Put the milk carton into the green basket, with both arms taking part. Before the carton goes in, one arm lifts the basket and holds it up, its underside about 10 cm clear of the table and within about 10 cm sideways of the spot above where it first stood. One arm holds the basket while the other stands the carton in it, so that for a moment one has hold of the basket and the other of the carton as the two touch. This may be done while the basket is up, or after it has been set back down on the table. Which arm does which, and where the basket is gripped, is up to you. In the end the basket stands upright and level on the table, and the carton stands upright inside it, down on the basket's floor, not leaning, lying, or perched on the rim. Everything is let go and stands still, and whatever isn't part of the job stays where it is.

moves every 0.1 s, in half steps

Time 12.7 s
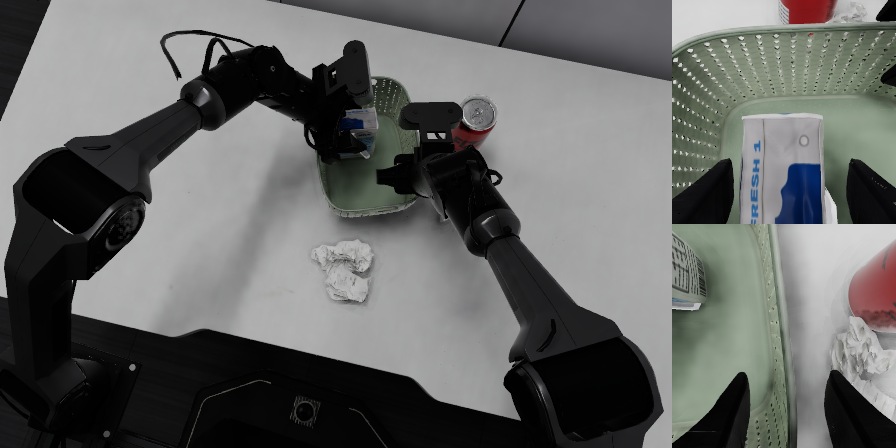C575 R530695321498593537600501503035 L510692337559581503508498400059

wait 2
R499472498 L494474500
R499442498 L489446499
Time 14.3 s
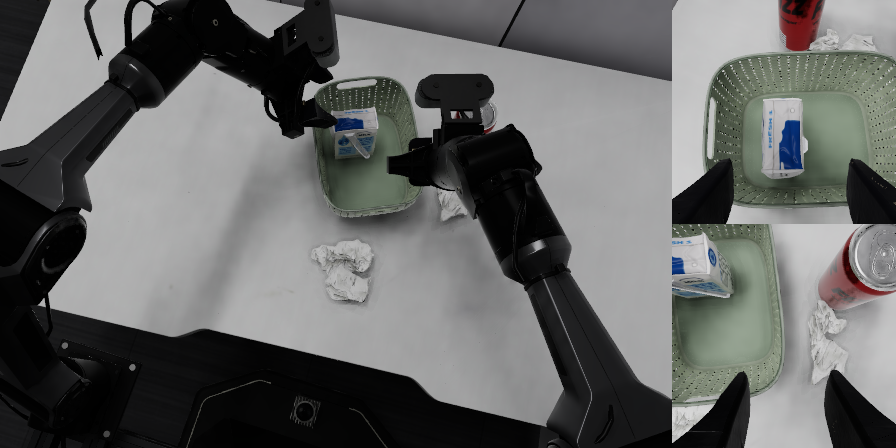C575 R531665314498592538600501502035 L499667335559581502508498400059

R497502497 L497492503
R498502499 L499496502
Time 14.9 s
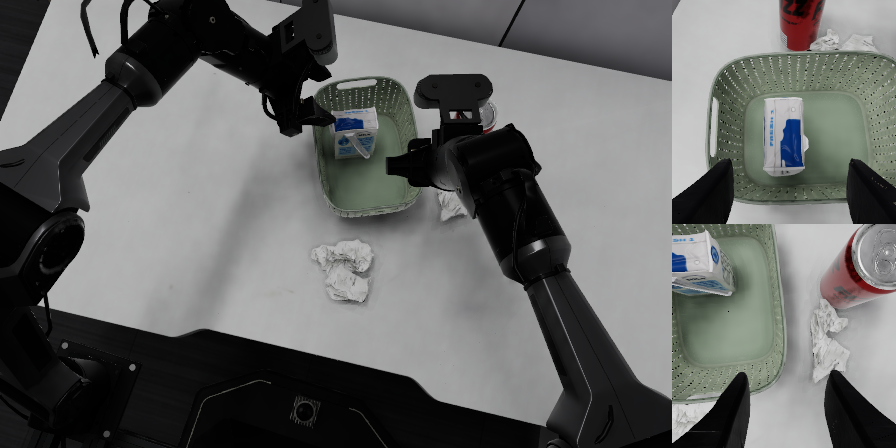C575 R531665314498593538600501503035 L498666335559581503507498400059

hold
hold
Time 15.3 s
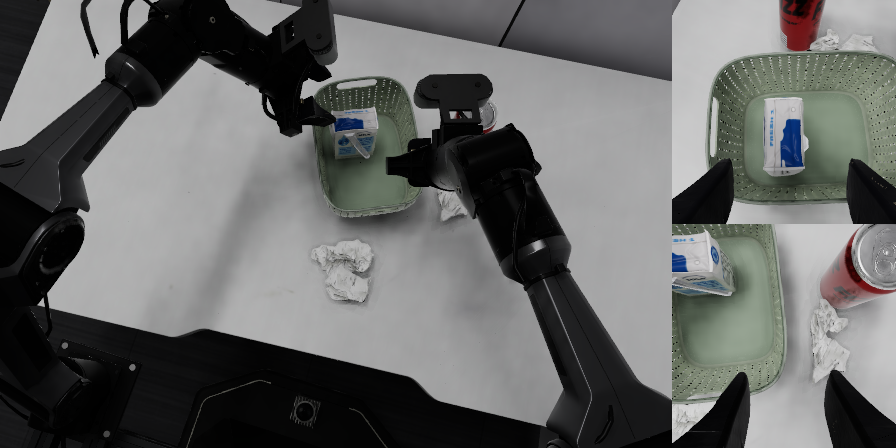C575 R531665314498593538600501503035 L498666335559581503507498400059

hold
hold
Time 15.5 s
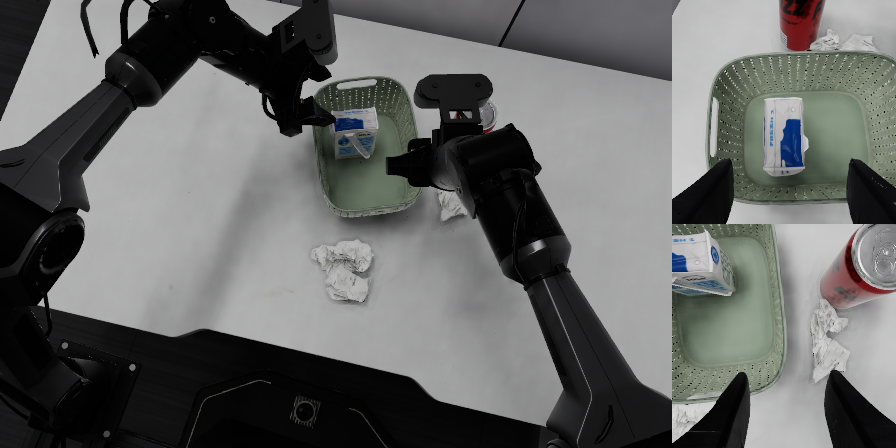C575 R531665314498593538600501503035 L498666335559581503507498400059

hold
hold
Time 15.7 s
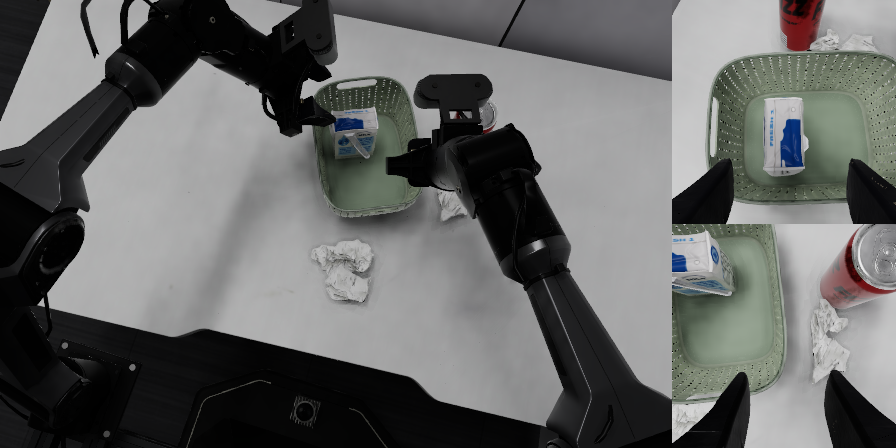C575 R531665314498593538600501503035 L498666335559581503507498400059

done
